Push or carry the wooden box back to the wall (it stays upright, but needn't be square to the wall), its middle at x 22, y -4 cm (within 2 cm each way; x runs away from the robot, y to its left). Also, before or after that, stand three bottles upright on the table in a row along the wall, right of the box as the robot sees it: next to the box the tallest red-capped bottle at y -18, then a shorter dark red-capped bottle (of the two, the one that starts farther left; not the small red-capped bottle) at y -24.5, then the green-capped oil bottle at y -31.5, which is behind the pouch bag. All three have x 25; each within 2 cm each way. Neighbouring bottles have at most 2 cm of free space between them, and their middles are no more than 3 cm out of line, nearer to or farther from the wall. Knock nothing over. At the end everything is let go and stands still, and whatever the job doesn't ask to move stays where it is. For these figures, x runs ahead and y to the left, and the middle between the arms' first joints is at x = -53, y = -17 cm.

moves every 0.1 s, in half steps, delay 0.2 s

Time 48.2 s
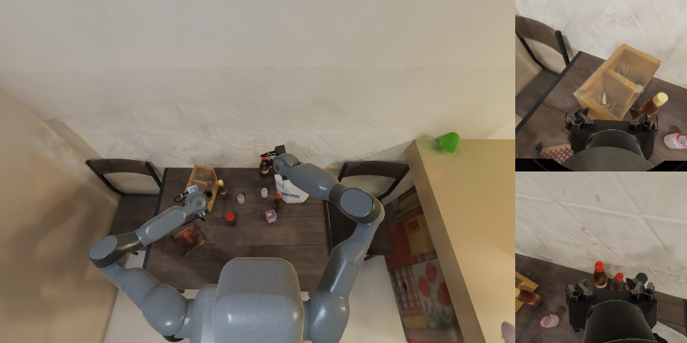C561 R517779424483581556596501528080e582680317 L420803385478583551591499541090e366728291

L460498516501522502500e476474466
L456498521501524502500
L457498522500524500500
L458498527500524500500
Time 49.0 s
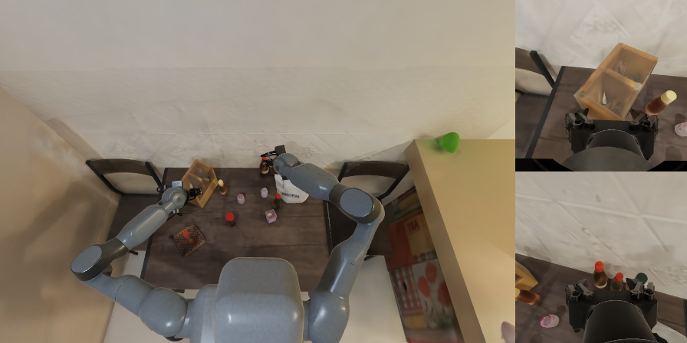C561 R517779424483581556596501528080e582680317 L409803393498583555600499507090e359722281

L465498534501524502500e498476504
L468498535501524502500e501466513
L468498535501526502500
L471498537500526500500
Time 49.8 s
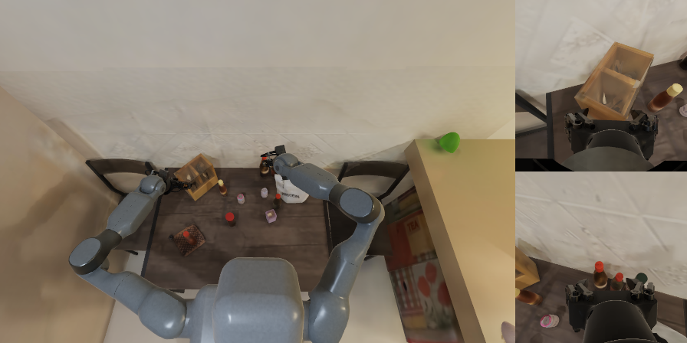C561 R517779424483581556596501528080e582680317 L400803406520583552594498466090e361714286

L480498546501524502500e533472555
L482498542501524502500
L485498536501520502500
L488498529501514502500
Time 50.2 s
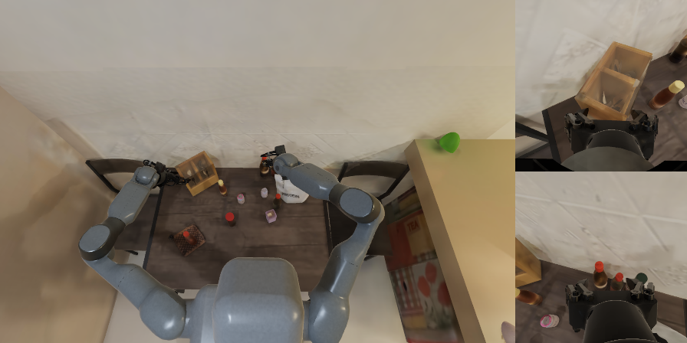C561 R517779424483581556596501528080e582680317 L398803414530583547586498449090e367711296

L493500523501512502500
L496502519500510500500
L500500519500508500500
L501500516500508500500
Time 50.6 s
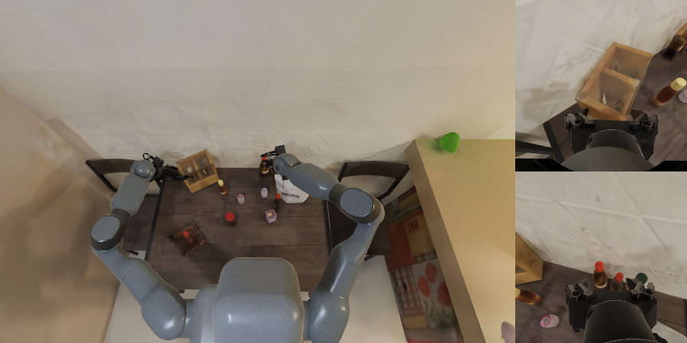C561 R517779424483581556596501528080e582680317 L397803419535583543579498439090e372711303

L504500517500510500500
L505500516500508500500
L505500511501506502500
L503500505
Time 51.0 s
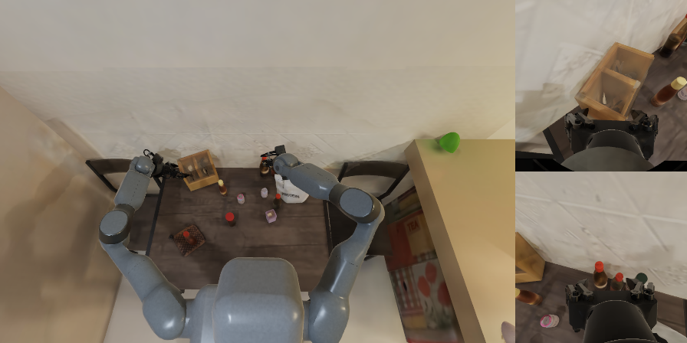C561 R517779424483581556596501528080e582680317 L397803422538583541575498434090e376712307

hold
hold
hold
hold
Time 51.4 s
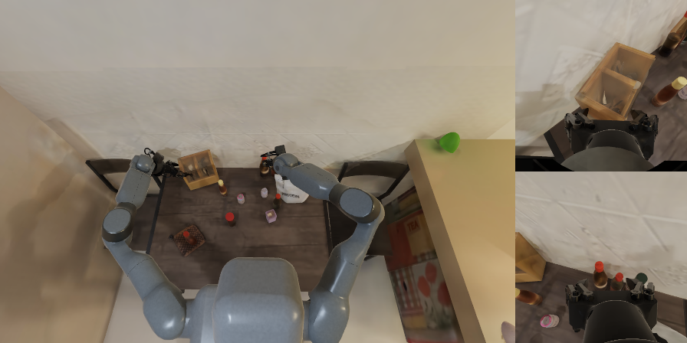C561 R517779424483581556596501528080e582680317 L397803423538583541574499433090e378712309

L507502503502502499500
L512500504500506500500
L518500505499508498500
L523500507499508498500
L524502508500508500500
L525502510500510500500
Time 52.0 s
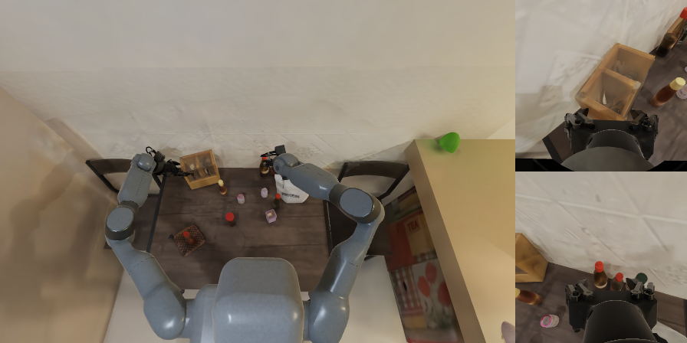C561 R517779424483581556596501528080e582680317 L400803424540583539571499430090e380713311

L533502510499512498500
L535502511499512498500
L535502511498510501500
L537502510498510501500
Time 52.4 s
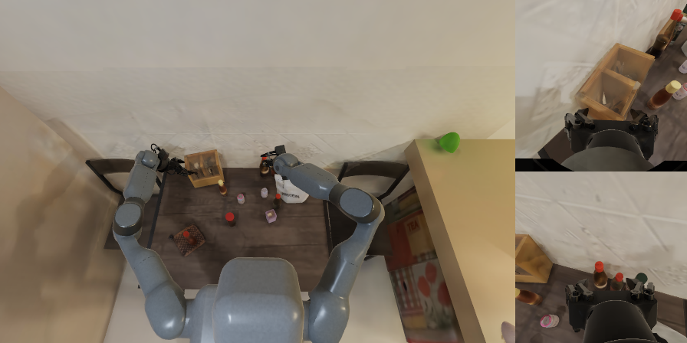C561 R517779424483581556596501528080e582680317 L406802426543583536566499425090e385714315

L540502510500510500500
L541502509500510500500
L539500506500508500500
L541500505499506498500
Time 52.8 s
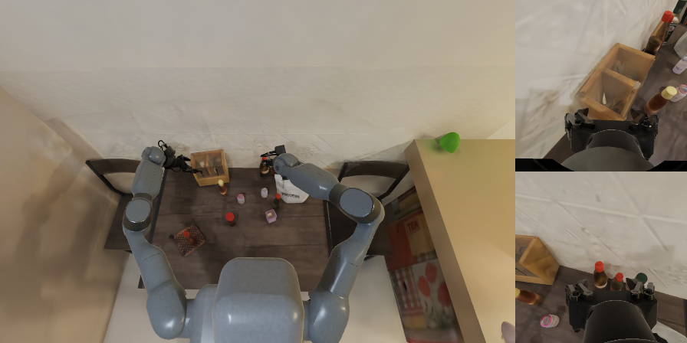C561 R517779424483581556596501528080e582680317 L413803429545583533560499420090e392715320

L543502504499506498500
L547502503499506498500
L546500502499506498500
L546500502498506501500
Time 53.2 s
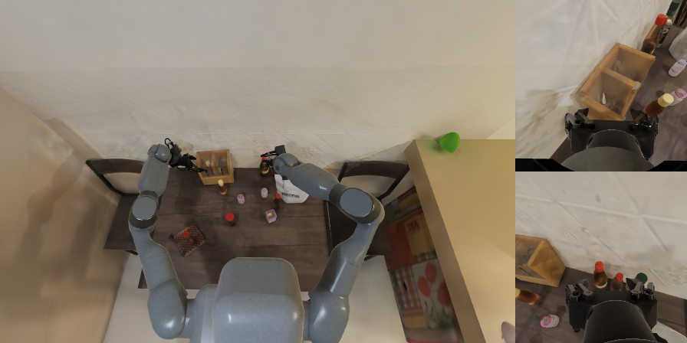C561 R517779424483581556596501528080e582680317 L421803430546583531557499418090e396716322

L546500502498506501500
L548500500499506498500e516510506
L545500500499506498500e512510504
L547500499
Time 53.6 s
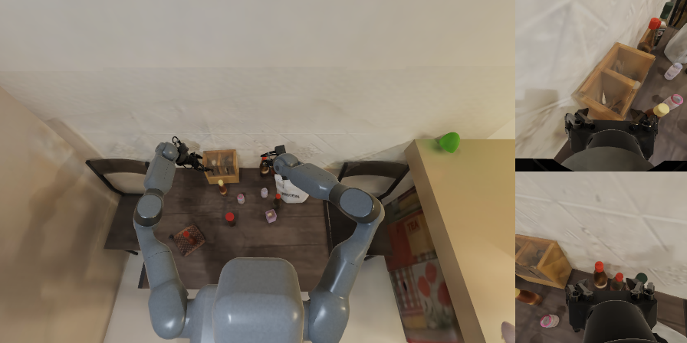C561 R517779424483581556596501528080e582680317 L430803431547583529554500416090e400716324

L549500499499504498500
L550500497499506498500
L549500495
L548500493
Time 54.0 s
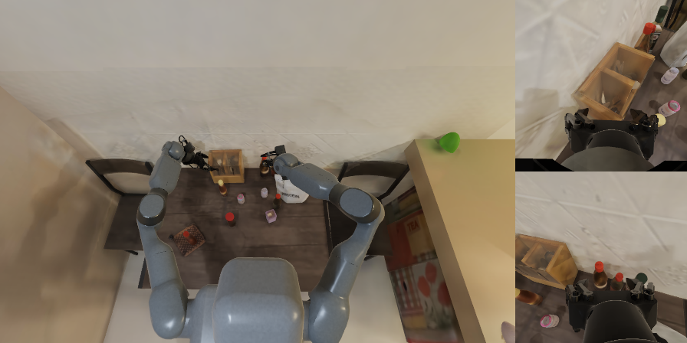C561 R517779424483581556596501528080e582680317 L438803432548583528552499414090e402717325

L548498490
L546498487499500498500
L531498490
L525498491499498498500
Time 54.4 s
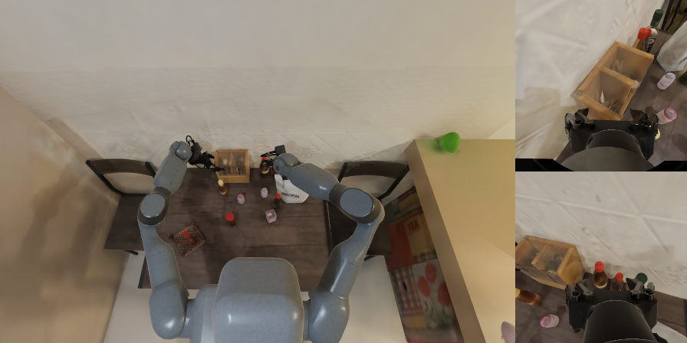C561 R517779424483581556596501528080e582680317 L446803431548583528551499414090e402716325

L523498492
L525498491
L525498491499500498500
L515498493
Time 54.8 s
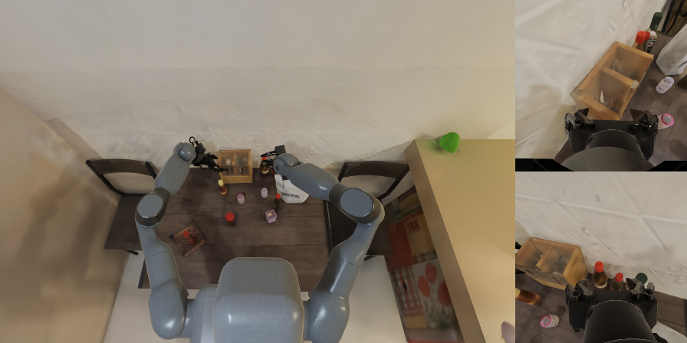C561 R517779424483581556596501528080e582680317 L450803430548583529553499415090e401715325

L515498493
L515498493500498500500
L518498491
L518498491499498498500
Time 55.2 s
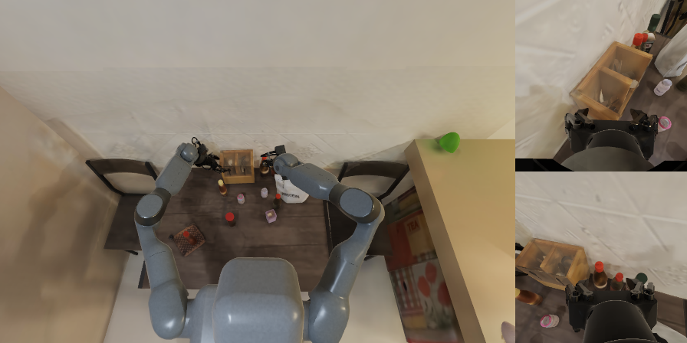C561 R517779424483581556596501528080e582680317 L453803430547583529554499416090e400715324

L513498494
L505498497
hold
hold
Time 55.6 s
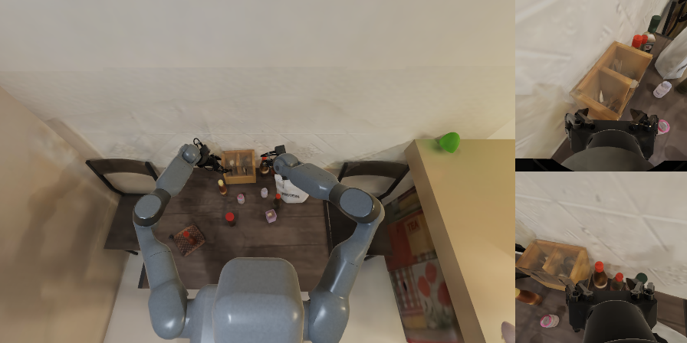C561 R517779424483581556596501528080e582680317 L455803429547583530555499416090e399715324

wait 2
L484488486
L468476475
L454454477
L456442479
L467442481
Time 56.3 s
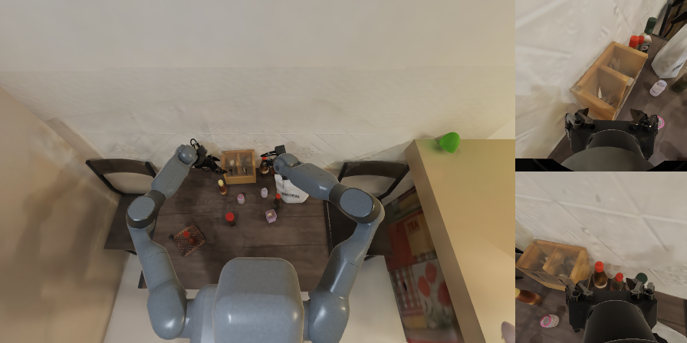C561 R517779424483581556596501528080e582680317 L452799425548583529555498416090e394712321

L470454483
L484478489
L490496499
L494504499
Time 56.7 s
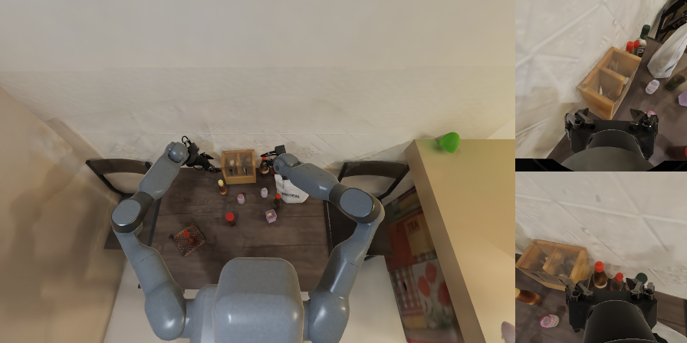C561 R517779424483581556596501528080e582680317 L446788422548582530555498416090e387707317

L493504500
L491504501
L492504503
L494502502
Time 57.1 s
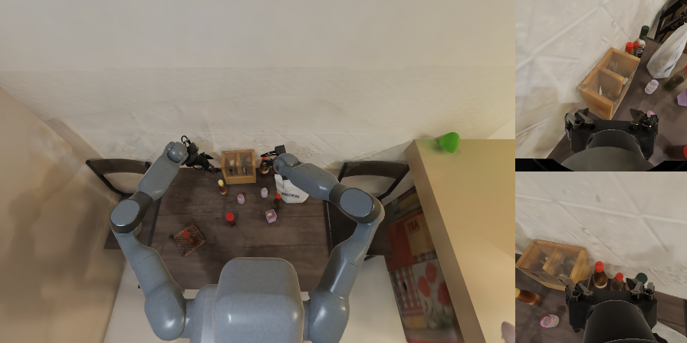C561 R517779424483581556596501528080e582680317 L446788421548583529554498416090e387706316

L496502500
hold
hold
hold
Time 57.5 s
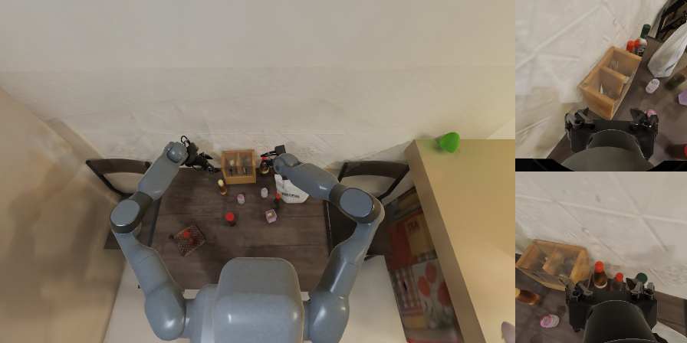C561 R517779424483581556596501528080e582680317 L445788421548583530555499416090e387706316

hold
hold
hold
hold
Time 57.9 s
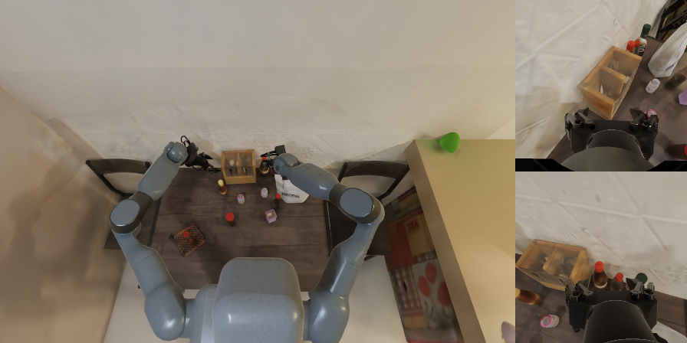C561 R517779424483581556596501528080e582680317 L445788422547583530555499416090e386706316

hold
hold
hold
hold
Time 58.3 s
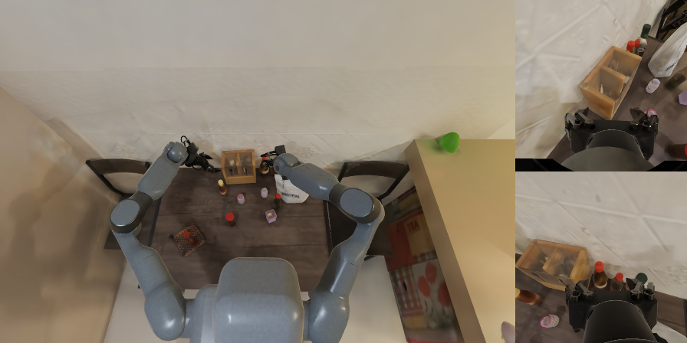C561 R517779424483581556596501528080e582680317 L445788422547583530555499416090e386706316

hold
hold
hold
hold
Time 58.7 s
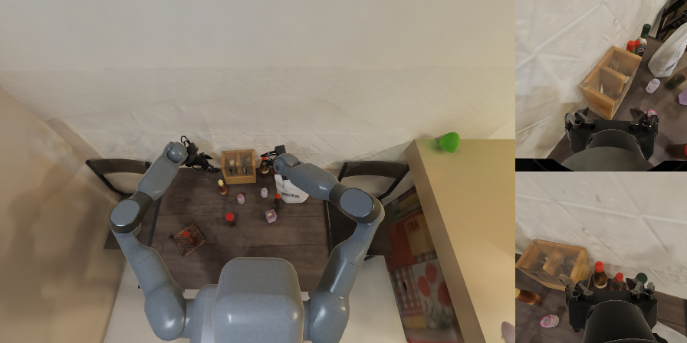C561 R517779424483581556596501528080e582680317 L445788422547583530555499416090e386706316

done
